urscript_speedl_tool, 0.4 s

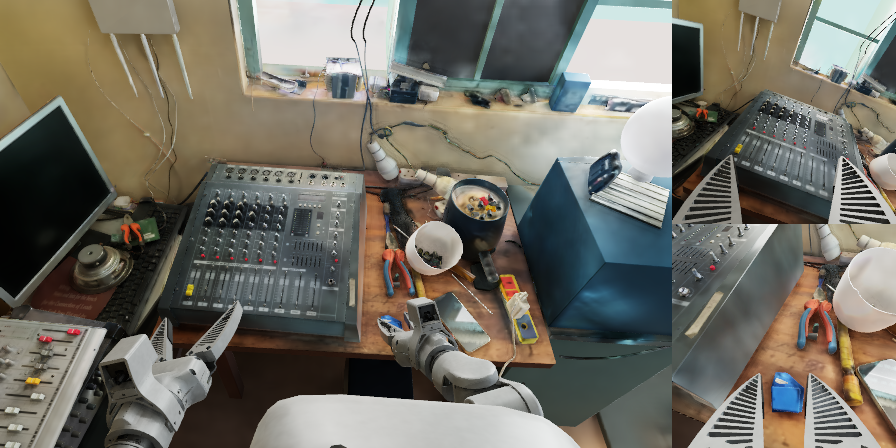R 157 839 458, -19 68 70, 97 0 26, 53. L -203 630 345, 6 38 92, 94 -32 8, 119. Camera 888, 2 75 66, 100 -3 0

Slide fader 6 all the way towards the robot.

speedl(in_tool([0.126, -0.008, -0.119, 0.10, 0.25, -0.09]), a=5) # right
rq_move(141) # right
speedl(in_tool([0.000, 0.000, 0.000, 0.00, 0.00, 0.00]), a=5) # left
rq_move(3) # left
